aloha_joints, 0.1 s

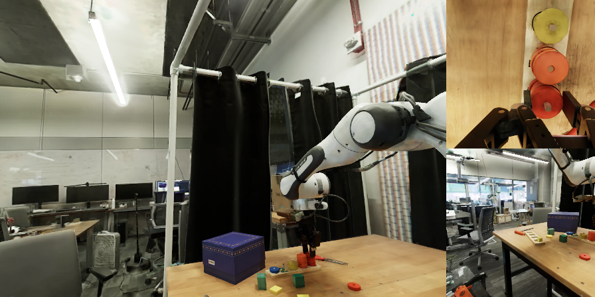R joints -14 32 0 -90 -1 122 82, 673 -168 62, 0 1 -100, 99 -10 0, 36. Camera -44 499 369, 91 -40 14, -40 -92 -5
[-0.250, 0.553, 0.008, -1.576, -0.016, 2.128, 1.435, 0.42]

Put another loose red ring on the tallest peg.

[-0.250, 0.578, 0.008, -1.558, -0.017, 2.132, 1.434, 0.00]
